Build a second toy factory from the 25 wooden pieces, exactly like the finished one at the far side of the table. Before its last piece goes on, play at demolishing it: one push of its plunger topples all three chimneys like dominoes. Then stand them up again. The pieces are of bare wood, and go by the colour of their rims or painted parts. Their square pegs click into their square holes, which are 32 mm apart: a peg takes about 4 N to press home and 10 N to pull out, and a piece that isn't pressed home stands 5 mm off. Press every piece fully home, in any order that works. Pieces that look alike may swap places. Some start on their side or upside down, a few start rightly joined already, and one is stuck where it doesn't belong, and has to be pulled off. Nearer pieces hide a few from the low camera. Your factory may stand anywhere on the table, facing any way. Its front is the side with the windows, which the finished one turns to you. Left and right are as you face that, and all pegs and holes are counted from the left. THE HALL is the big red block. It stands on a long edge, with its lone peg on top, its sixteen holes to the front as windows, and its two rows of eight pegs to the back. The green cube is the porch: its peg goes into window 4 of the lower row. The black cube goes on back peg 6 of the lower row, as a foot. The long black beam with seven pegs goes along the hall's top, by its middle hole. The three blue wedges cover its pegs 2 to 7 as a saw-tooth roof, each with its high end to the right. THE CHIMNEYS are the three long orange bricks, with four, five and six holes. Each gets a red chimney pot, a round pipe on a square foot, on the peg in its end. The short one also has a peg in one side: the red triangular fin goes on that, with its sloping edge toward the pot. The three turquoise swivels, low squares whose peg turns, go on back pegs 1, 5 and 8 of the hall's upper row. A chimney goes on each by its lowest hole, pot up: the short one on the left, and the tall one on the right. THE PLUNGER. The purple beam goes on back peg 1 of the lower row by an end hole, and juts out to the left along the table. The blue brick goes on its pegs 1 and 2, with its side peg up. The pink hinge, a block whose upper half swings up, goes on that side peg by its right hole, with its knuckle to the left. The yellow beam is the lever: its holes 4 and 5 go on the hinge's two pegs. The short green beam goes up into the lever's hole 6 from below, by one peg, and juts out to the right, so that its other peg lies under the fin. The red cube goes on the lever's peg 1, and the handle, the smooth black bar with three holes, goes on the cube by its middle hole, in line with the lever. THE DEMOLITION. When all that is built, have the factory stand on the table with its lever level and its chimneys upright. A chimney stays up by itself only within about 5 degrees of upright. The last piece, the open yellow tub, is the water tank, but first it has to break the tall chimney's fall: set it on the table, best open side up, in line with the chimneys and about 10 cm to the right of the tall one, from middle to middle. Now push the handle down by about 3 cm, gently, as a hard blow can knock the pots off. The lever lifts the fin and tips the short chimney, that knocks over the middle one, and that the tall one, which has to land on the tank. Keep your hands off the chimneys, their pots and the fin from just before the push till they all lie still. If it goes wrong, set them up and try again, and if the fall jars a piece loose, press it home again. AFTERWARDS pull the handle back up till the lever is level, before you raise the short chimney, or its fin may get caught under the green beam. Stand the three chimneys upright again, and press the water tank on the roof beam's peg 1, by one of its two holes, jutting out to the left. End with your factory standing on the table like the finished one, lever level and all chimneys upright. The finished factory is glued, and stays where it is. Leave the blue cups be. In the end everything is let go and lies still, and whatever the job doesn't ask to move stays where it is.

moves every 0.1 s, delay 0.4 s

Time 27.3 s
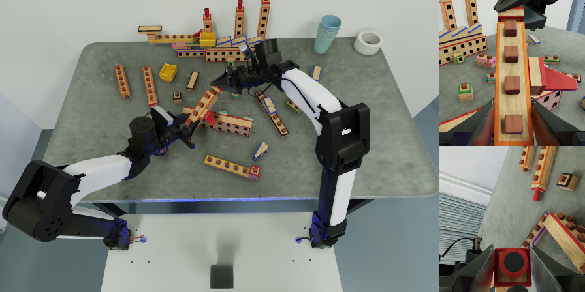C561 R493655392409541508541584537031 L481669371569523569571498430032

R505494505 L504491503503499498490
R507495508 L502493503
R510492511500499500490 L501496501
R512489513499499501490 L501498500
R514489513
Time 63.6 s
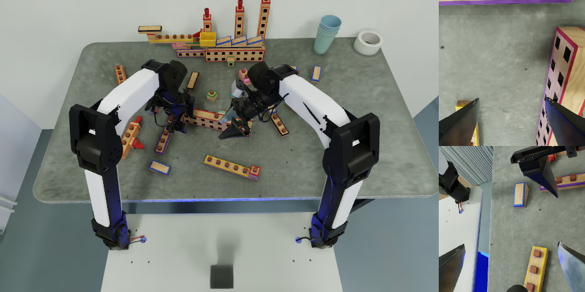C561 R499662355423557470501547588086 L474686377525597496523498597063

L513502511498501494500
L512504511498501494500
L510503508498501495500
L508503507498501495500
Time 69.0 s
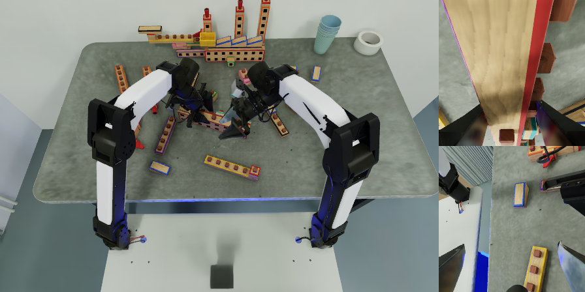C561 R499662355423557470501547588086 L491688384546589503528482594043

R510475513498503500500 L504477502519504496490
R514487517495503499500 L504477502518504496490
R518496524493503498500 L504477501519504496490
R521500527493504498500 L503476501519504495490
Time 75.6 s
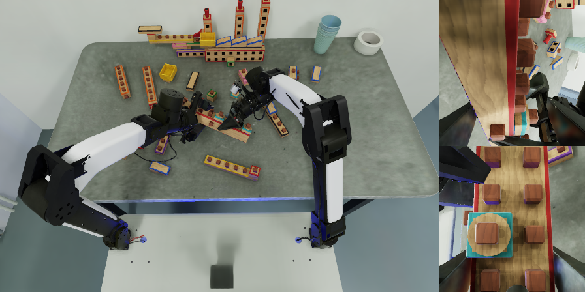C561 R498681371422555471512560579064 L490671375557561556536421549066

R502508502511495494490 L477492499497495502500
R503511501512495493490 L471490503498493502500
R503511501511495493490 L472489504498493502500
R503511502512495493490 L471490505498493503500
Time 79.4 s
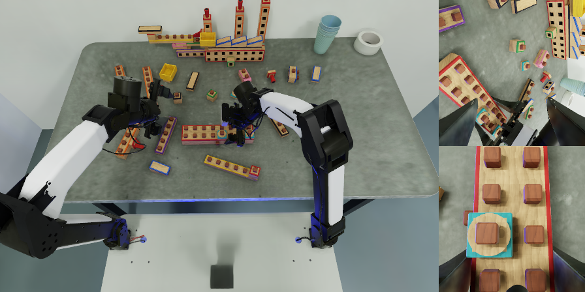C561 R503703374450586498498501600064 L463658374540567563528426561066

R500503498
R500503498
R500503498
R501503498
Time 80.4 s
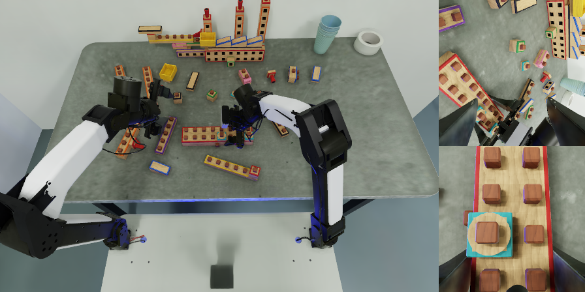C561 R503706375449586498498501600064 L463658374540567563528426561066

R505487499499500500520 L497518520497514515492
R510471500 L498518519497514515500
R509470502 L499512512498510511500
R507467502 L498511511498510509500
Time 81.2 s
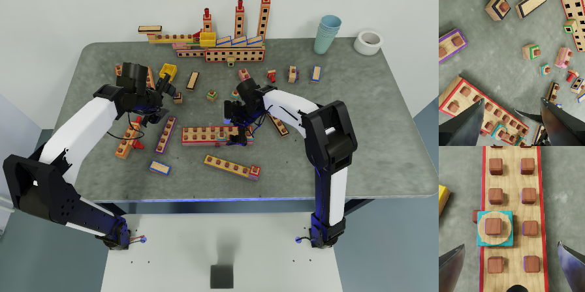C561 R505699374449586497499502600086 L461665383536577553552436557053

R502496500 L495520521497514517500
R501496501 L494521520497515517500
R501496502 L494520521497515517500
R501496502 L495520521496515517500
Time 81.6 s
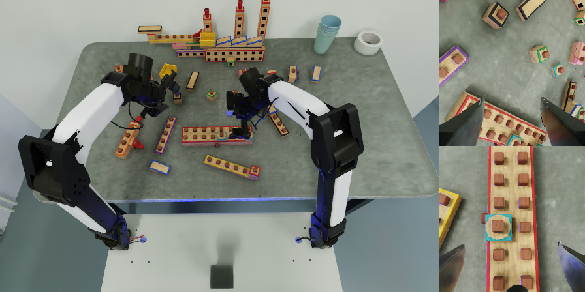C561 R506689374449586497499502600086 L461669389532583546568446550053

R501496502 L494520520496515518500
R501497501 L495521519496515518500
R500498500 L495521519496515517500
L496520518496513516500
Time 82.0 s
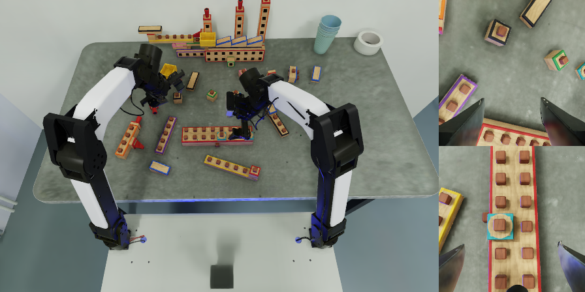C561 R506689374449586497499503600086 L460674397525589539583460539053

L496516511496510511500
L496515507497507508500
L498514506498505507500
L498514506498504506500
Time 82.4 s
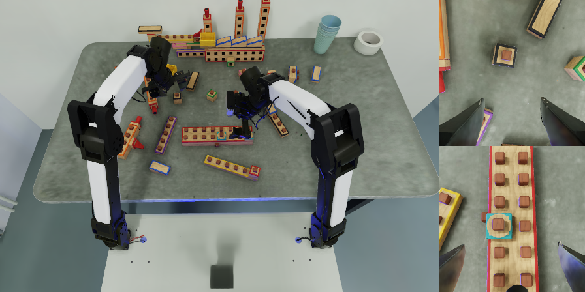C561 R507688374449586497498502600086 L458682407511594531596482522053

L498513505498503505500
L499511504498503504500
L499511504498503504500
L499511503498502504500
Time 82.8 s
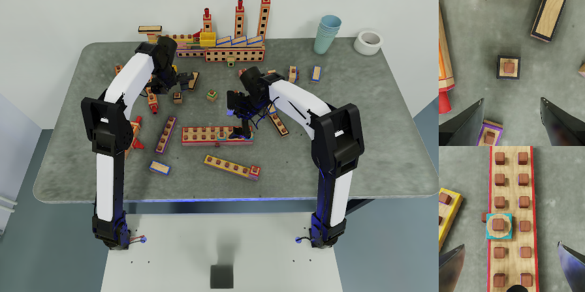C561 R507688374449586497498502600086 L457686411504596528599492513053

L499511503498502504500
L499509502498502503500
L500507500
L500505499
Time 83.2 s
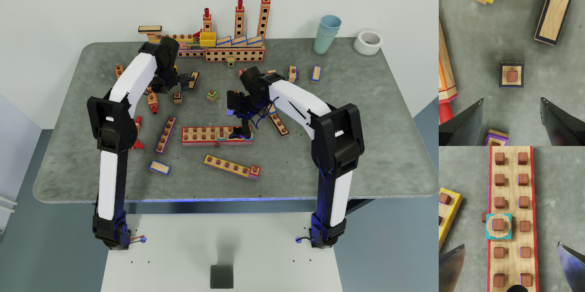C561 R507688374449586497498502600086 L456689413501596527600496509053

L500504499
L500505499
L500506499
L500504499
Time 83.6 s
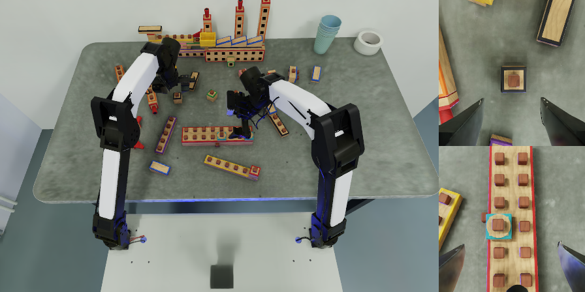C561 R507688374449586498498502600086 L456690414499596526600499507053

hold
hold
hold
L501510502
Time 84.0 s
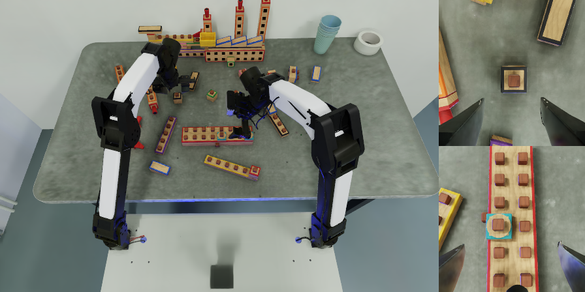C561 R507688374449586497498502600086 L456691414499597526600499507053

L501518504
L501521506
L501513505
L501509505
L501509505
L501510504
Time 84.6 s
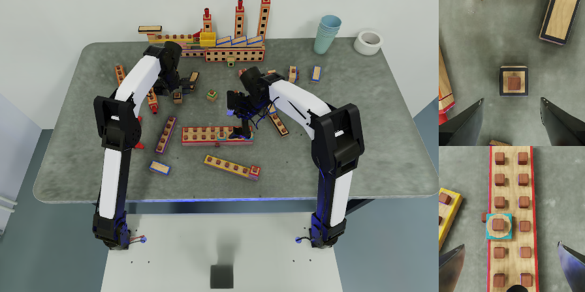C561 R507688374449586497498502600086 L456695414499597525600500507053

L501509503
L501507503
L501508503
L501508503
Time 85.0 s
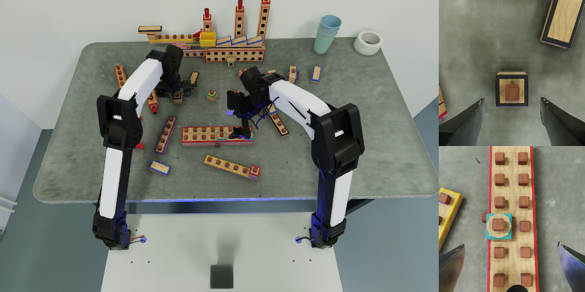C561 R507688374449586497498502600086 L456699416499597525600500507053

L500507503
L500503502
hold
L500500501501501500460
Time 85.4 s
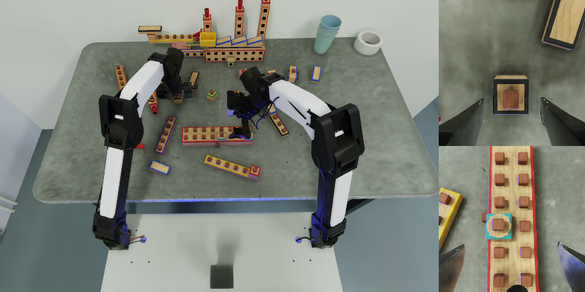C561 R507688374449586497498502600086 L457702416499597525600500507053

L500500501501501500460
L500499501501500500461
L501498502501500500470
L500498501501500500470
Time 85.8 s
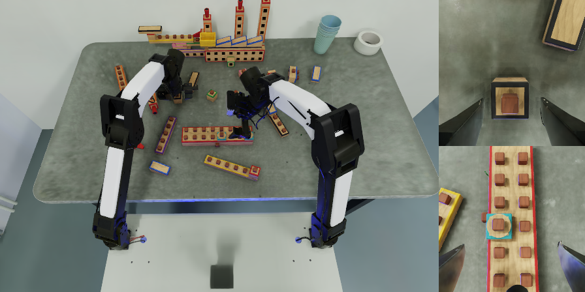C561 R507688374449586497498502600086 L457704417499597525600500507046

L500498501501500500470
hold
hold
hold
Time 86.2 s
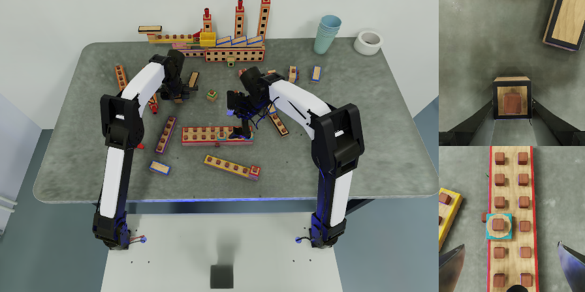C561 R507688374449586497498502600086 L457704417499597525600500507031

hold
hold
hold
hold
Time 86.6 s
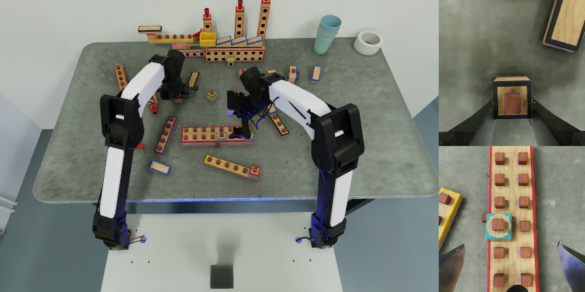C561 R507688374449586497498502600086 L457704417499597526600500507031

R514495501501504499500 L505487495
R528490502503508498500 L510474491
R525491505503507498500 L510476492
R526492506503508498500 L516483487
R530492504502509498500 L522490480498500500490
R533489505503509497500 L522489480
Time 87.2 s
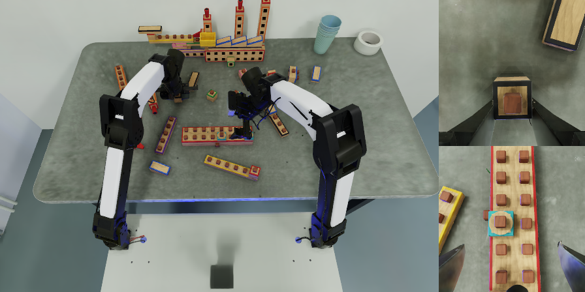C561 R509687374449586499500501600086 L457701416498597526600500507031

R533489505503509497500 L526490478
R534490503503510497500 L527493476499500500490
R535490504503510497500 L526495477
R535489504503510497500 L527494478
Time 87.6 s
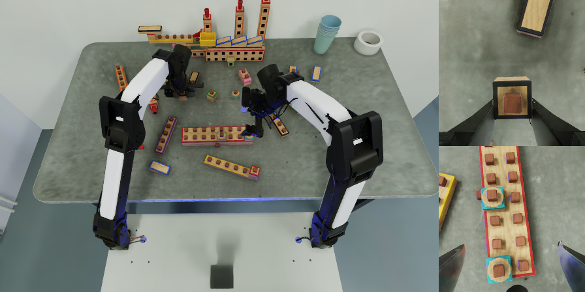C561 R519683375450586507510497599086 L464694412499596526600500505031

R536490503503510497500 L527494477
R535490503503510497500 L526494477500499500490
R535489503503510497500 L526494477
R536489503503510497500 L527494477499500500490
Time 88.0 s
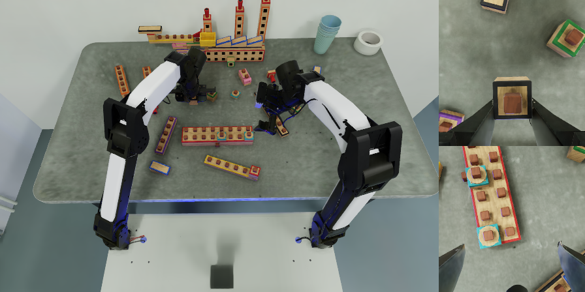C561 R530678377453586516521493598086 L475691404499597526600500504031

R536489503503509497500 L525495478
R522494502501506497500 L526495477
R510499500500502498500 L527495477
R503500500 L526496478
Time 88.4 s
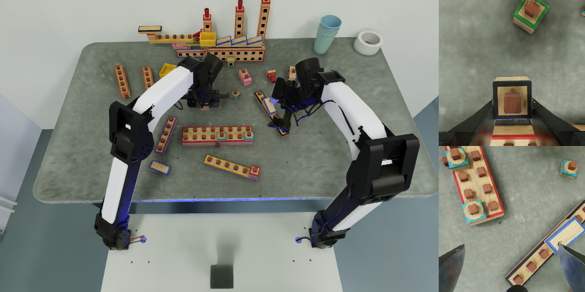C561 R543674378456586526532488594086 L486689395500596526600499503031

R502499501 L523500480499499501490
R502499501 L518504483
R503499501 L514505486
R503499501 L511504489500499501490
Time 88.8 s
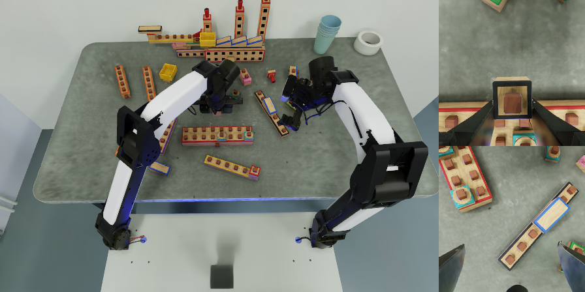C561 R549672379459587529538487592086 L496686388501596526600499502031

R502500501 L508504492
L503506496
L501508498
L500509499
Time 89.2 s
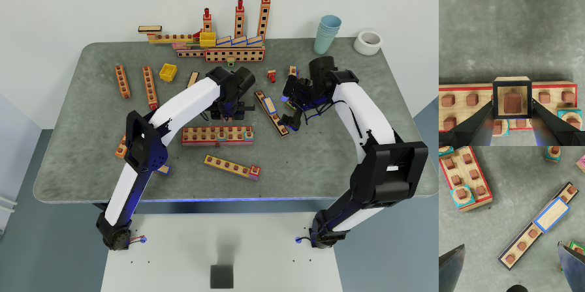C561 R549672379460587529538487592086 L505685381501596526600499501031

L501508499
L501508499
L501508499
L501507499
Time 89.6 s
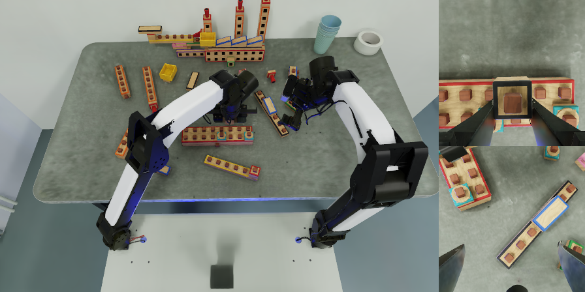C561 R550672379460587529538486592086 L507686379501597526600499501031

L501507499
L501504499
hold
hold
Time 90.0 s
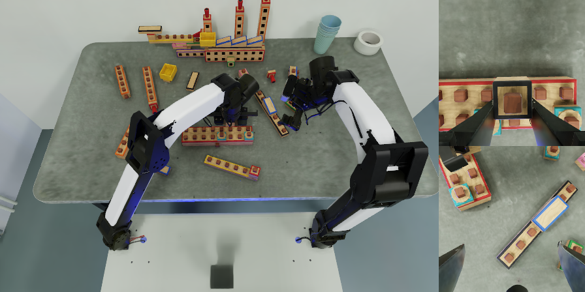C561 R550672379460587529538486592086 L508689379500597526600499501031

hold
hold
L499502500
L499503499
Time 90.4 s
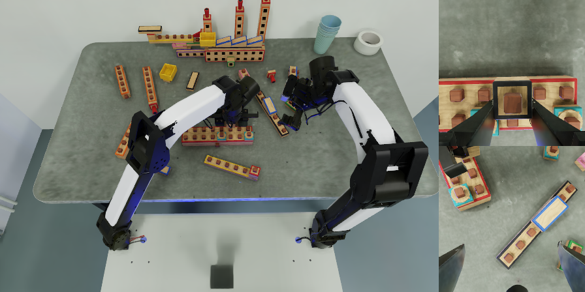C561 R550672379460587530538486591086 L508690378500597526600499501031

L500504498
L500503497
L500502497
L500502497
L500502498500499499490
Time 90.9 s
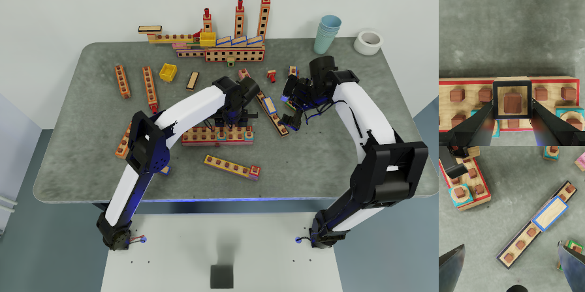C561 R550672379460587530538486591086 L508691378500597526600500502031

L500503498
L500501499
L501500499
hold
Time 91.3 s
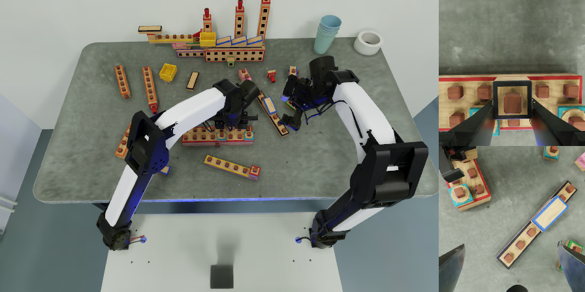C561 R550672379460587530538486591086 L508693377500597526600500502031

L501500499
L500501499
L500502499
L500503500
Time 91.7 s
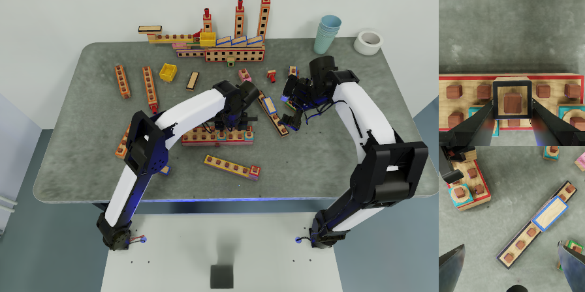C561 R550672379460587530538486591086 L508693377500597526600500502031

L501503500
L500503500
L500504500
L501504500
L501504499
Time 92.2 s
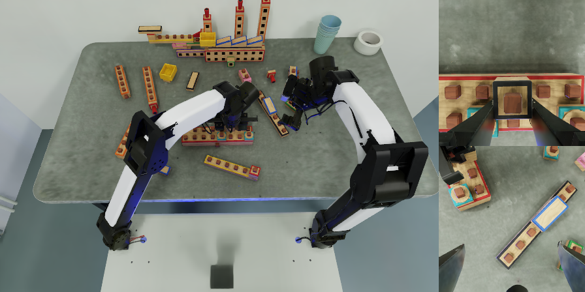C561 R550672379460587530538486591086 L508694377500596526600499502031

L500505499499500501490
L499506498498500501490
L498508497497500501490
L498510496496500501490
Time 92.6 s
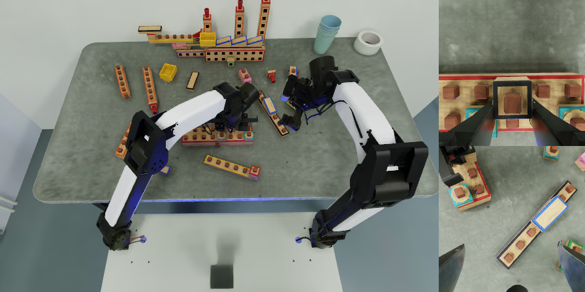C561 R550672379460587530538486591086 L508694377500596526600499502031

L498510496496500501490
L499511495497501501490
L500512495497501501490
L498514493495501502490
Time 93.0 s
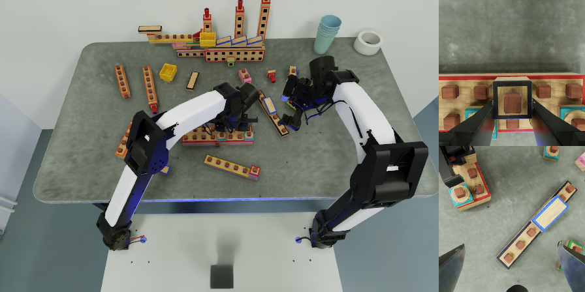C561 R550672379460587530538486591086 L508695377500597526600499502031

L497515493495501502490
L498515493495501502490
L498515492494501502490
L497516492494501502490
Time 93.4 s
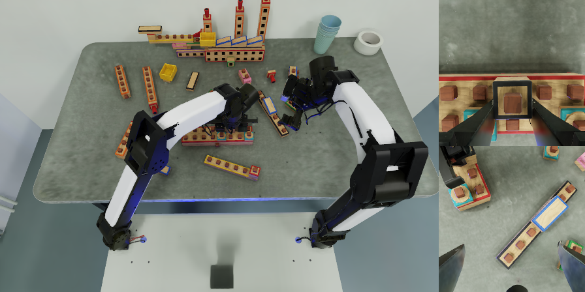C561 R550672379460587530538486591086 L508696377500597526600499502031

L497517491494501502490
L497519490493501503490
L500500500500500500490
hold
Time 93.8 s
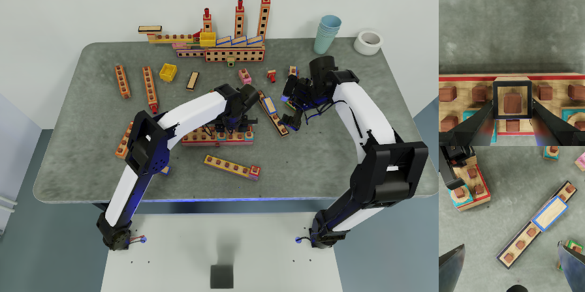C561 R550672379460587530538486591086 L508696377499597526600500502031

L499503499
L498503498
L498503498499500501524
L498503498499500501524
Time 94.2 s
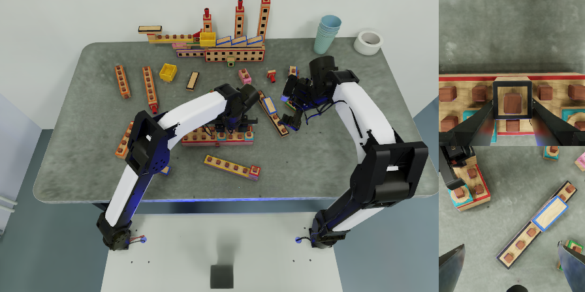C561 R550672379460587530538486591086 L508696377499597525600500502031

L498503498499500501520
L499502499499500501507
L499502499499500501507
L500502499499500500507
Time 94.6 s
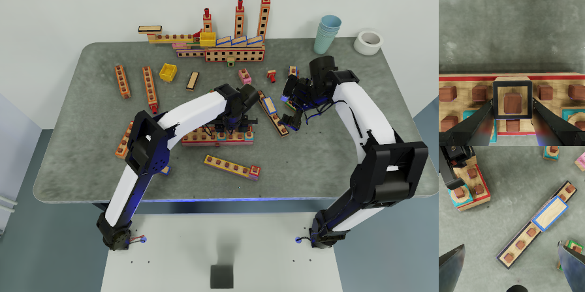C561 R550672379460587530538486591086 L508697376499597525600500502040

L500486500500501500507
L500470499501502500507
L500461511506506498483
L500460522510510497480
L501469533514514497488
L500479539515515497500
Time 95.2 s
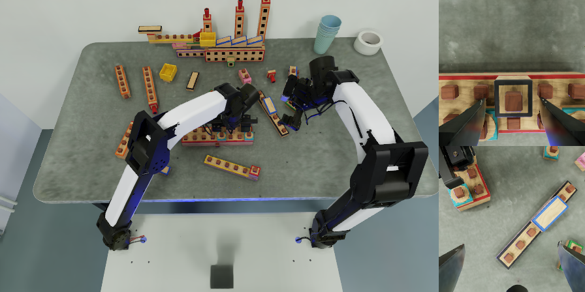C561 R550672379460587530538486591086 L508694376499597525600501502052

L502489541516516496500
L503494541516516496500
L505497541516516495500
L507499541516516494500
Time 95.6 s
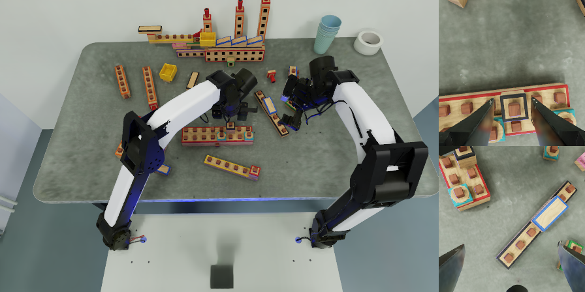C561 R550672379460587530538486591086 L508683384505594535599498490035

L508503539516516494500
L508505535514514495500
L509505529512512496500
L508507523509509497500
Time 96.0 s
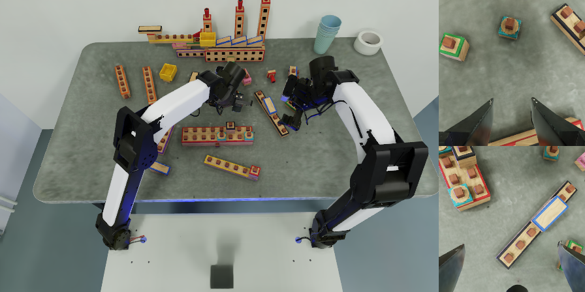C561 R550672379460587530538486591086 L507684398516586548596498472035

L508508517506507497500
L507507513505506497500
L506505511504505498500
L505503510504504498500
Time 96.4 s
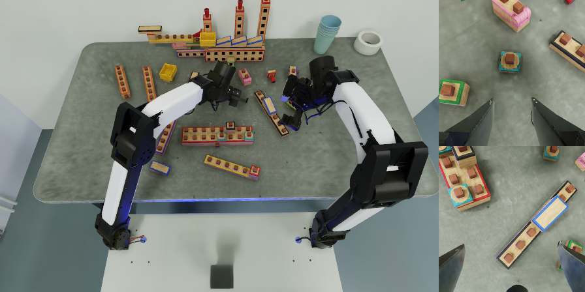C561 R550672379460587530538486591086 L507688409526578557591499459035

L505502509503503498500
L506501509503503498500
L505502508503503498500
L505502508503503498500
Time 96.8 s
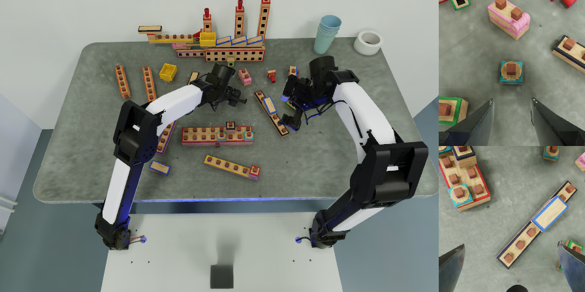C561 R550672379460587530538486591086 L508692413530575559589500454035

L504500506503503498500
L504499504502502498500
L504497503
L504497502
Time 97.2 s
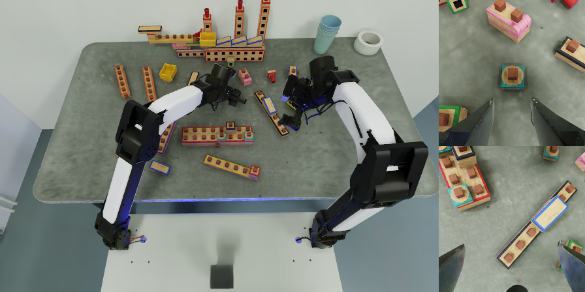C561 R550672379460587530538486591086 L508693416532573560588501452035

L504498502
L503498502
L502498501
L501498501
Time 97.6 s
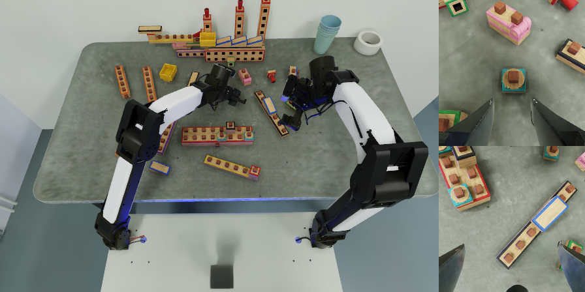C561 R550672379460587530538486591086 L509694417533573560587501451035

hold
hold
L505505507
L508510512
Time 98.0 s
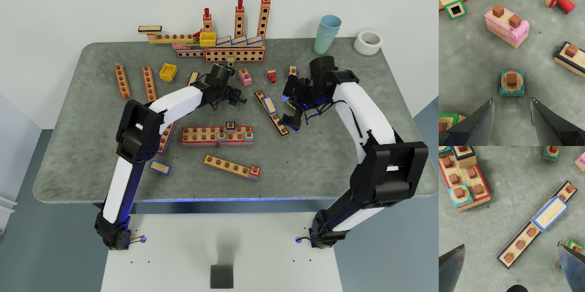C561 R550672379460587530538486591086 L509694417534572561587500451035

L507514512
L503511506
L503507505500501500500
L504506506
L504506507
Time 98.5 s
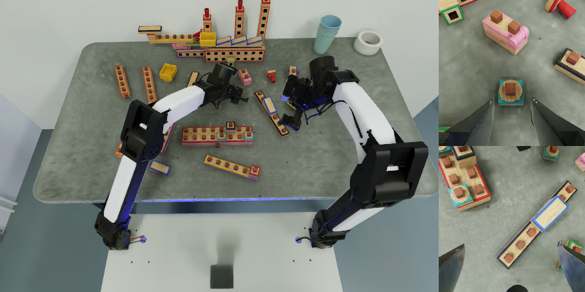C561 R550672379460587530538486591086 L512696420535571561587500450035

L503506505
L502506504
L503507504
L502507505
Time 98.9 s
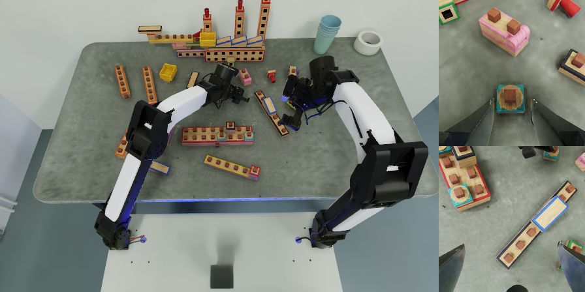C561 R550672379460587530538486591086 L513698423536571561586500450035

L501505503
L500503501
L500502499
L500502499500501500466
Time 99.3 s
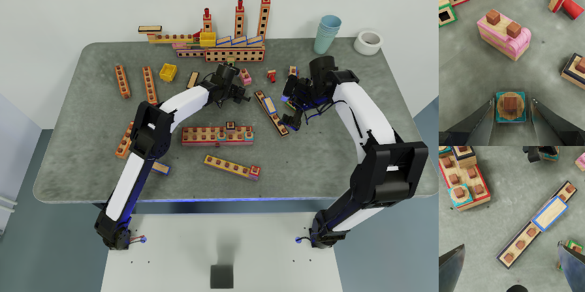C561 R550672379460587530538486591086 L514700425536570561586500450035

L500502499500501500466
L500501499500500500480
L499501499500500500489
L499501499500500500489
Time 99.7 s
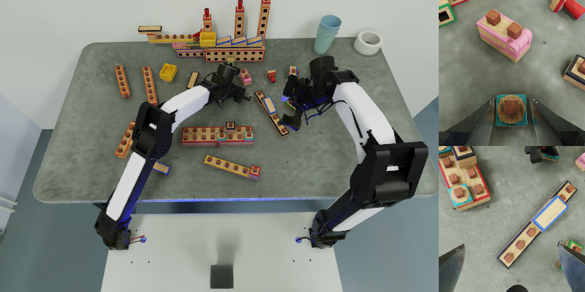C561 R550672379460587530538486591086 L514701426536571561586500450028

L499501499499500500489
hold
hold
hold
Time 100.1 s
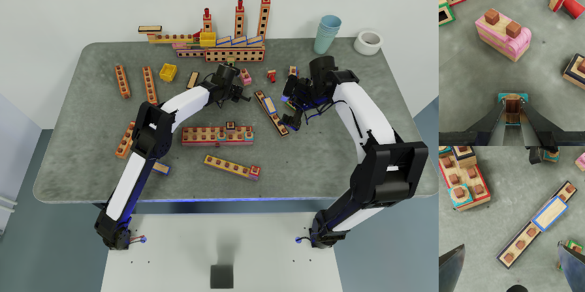C561 R550672379460587530538486591086 L515701426536570561586500449013

hold
L494486493500498500490
L488471486500496500490
L483468479501493500490
